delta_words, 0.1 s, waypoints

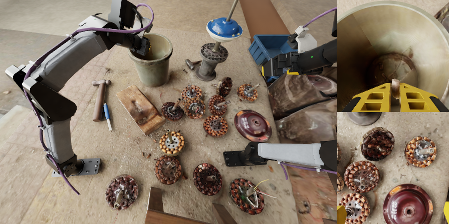R 423 302 332, -2 89 46, 100 -1 7, 93. L -97 347 529, 36 63 69, 86 6 -50, 5. Camera 617, 2 89 46, 100 -3 0

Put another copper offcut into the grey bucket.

R right 0 L left 3 down 3 away 20 tipaway 2 ccw 1 tipright 3 close 5
